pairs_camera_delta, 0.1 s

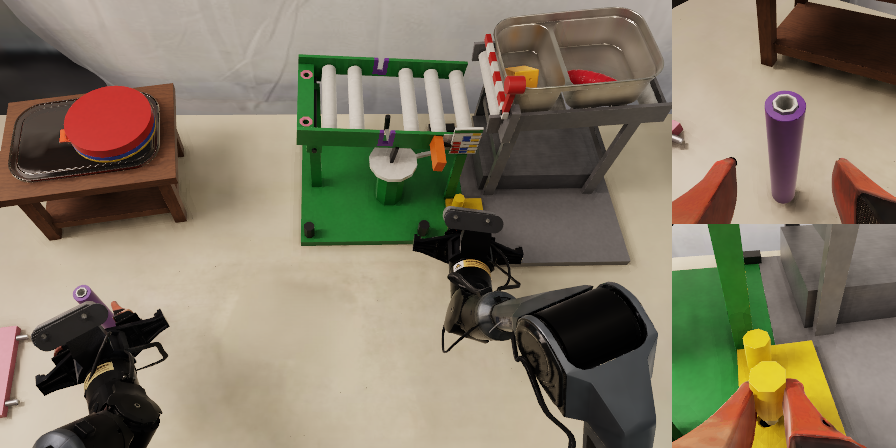R 210 0 921, 14 -55 82, 99 12 -8, 16. L -323 132 762, -47 -37 80, 84 -46 28, 51. Camera 849, 0 -51 -86

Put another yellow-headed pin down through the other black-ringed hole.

R: position x=-2 y=+6 z=+8 rotation rx=-0.1 ry=-0.1 rz=+0.0 grip=-16 | L: position x=+0 y=+0 z=+0 rotation rx=+0.0 ry=+0.0 rz=+0.1 grip=+1
